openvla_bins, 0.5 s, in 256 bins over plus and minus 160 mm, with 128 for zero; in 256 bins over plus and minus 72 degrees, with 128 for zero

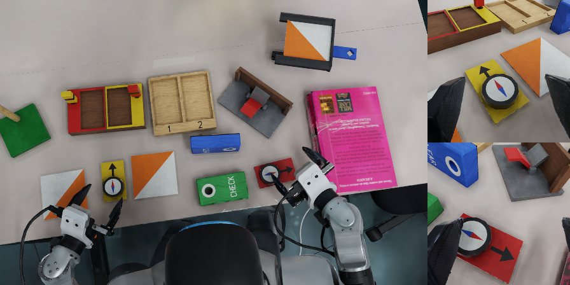R 163 46 869, -50 -61 61, 78 -63 2, 83. L -231 111 854, 38 -77 51, 92 38 -12, 71. Camera 921, 0 -23 -97

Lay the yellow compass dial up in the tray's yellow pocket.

128 128 128 128 128 128 255 126 129 137 128 126 127 215
